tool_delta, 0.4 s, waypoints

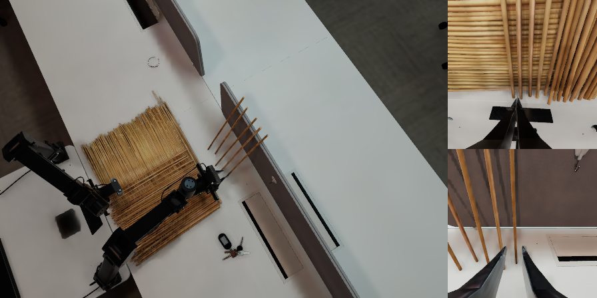R -19 1177 181, 82 35 45, 49 -1 -87, 25. L -534 1254 89, -1 100 2, 51 2 -86, 0. Camera 1303, -1 97 24, 100 1 0

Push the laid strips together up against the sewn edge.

R500500500500500500501 L479503505500499498500
